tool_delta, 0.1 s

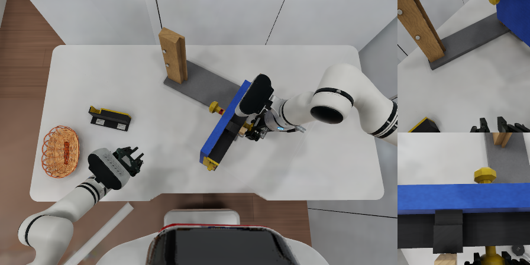R 160 686 194, -18 98 12, 51 -1 86, 34. L -181 745 129, 33 74 58, 66 26 -71, 19. Camera 872, 1 97 25, 100 -1 0

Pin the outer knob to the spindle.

R500500500500500500466 L448499490512498472499
